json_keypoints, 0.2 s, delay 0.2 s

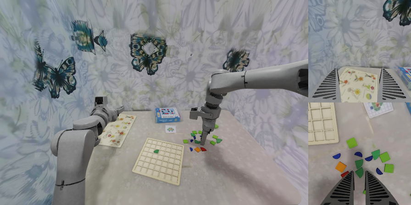R 389 -254 23, 0 -1 -100, 93 -37 0, 32. L 481 266 192, 93 9 -34, 10 -100 0, 119. Base. Camera -120 24 581, 86 0 -51, 0 -100 -1
{"right": {"points": [389.7, -253.3, 142.9, 364.8, -244.2, 22.9, 413.5, -263.9, 22.8]}, "left": {"points": [369.1, 254.6, 233.2, 488.1, 196.9, 191.9, 474.3, 334.8, 192.0]}, "base": [0.0, 0.0, 0.000]}

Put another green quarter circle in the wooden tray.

{"right": {"points": [389.2, -254.0, 137.9, 364.0, -244.9, 18.0, 413.2, -264.7, 17.9]}, "left": {"points": [369.1, 254.8, 233.0, 488.2, 197.0, 191.7, 474.3, 334.9, 191.7]}, "base": [-0.1, -0.1, 0.000]}
